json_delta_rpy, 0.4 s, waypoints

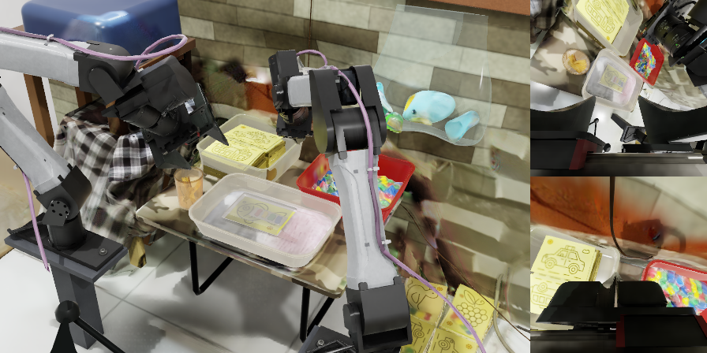R 464 44 82, 75 18 -64, 25 -97 2, 0. L 174 104 180, 76 -12 -63, 38 -70 60, 86. Camera -569 -419 721, 74 39 -55, 48 -88 1

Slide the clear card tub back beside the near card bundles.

{"right": {"position": {"x": -3.1, "y": 14.7, "z": -15.5}, "rotation": {"roll": 0.2, "pitch": 1.5, "yaw": 1.6}}, "left": {"position": {"x": 0.1, "y": 0.0, "z": 0.0}, "rotation": {"roll": 0.0, "pitch": -0.1, "yaw": 0.1}, "grip": 1.00}}
